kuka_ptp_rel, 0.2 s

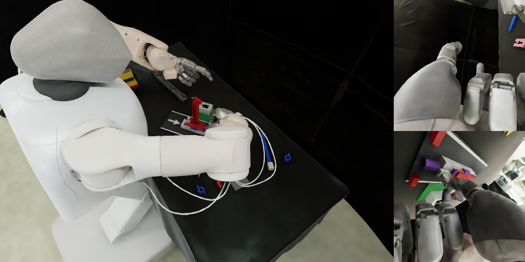R joints 96 -33 -45 79 -67 -14 18, 453 -54 67, -22 45 -87, -89 -46 -1, 10, tips -40 -88 195, -39 -103 193, -22 -78 97, -3 -80 91, 16 -85 80. L joints 90 -50 -14 103 18 -30 -7, 521 46 226, 32 -94 -11, 45 25 -86, 51, tips -49 68 198, -47 129 199, -25 78 97, -3 80 93, 15 86 83. Camera -18 -594 950, 36 49 -79, 80 -61 -1

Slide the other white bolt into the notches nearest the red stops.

R: PTP_REL {A1 -0.07, A2 -0.11, A3 0.16, A4 0.13, A5 -0.30, A6 0.05, A7 -0.36}
R: GRIP(0.0)
L: GRIP(53.3)
